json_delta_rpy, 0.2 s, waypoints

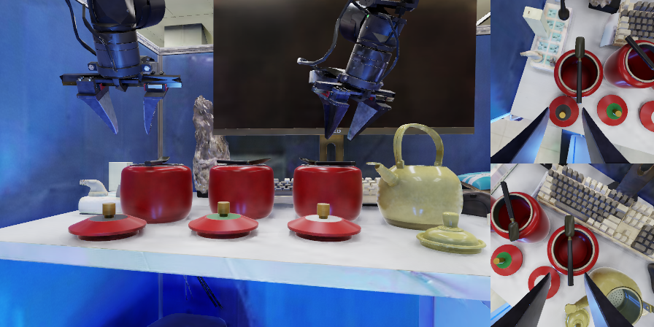R 521 -166 155, 45 22 -87, 44 -90 0, 49. L 467 182 159, 50 4 -87, 7 -100 0, 50. Camera -37 -8 116, 100 1 -3, 1 -100 1

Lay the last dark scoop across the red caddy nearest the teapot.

{"right": {"position": {"x": 0.0, "y": 0.3, "z": 2.9}, "rotation": {"roll": 0.1, "pitch": -0.2, "yaw": 0.3}, "grip": 0.57}, "left": {"position": {"x": 0.0, "y": 0.0, "z": 0.3}, "grip": 0.56}}
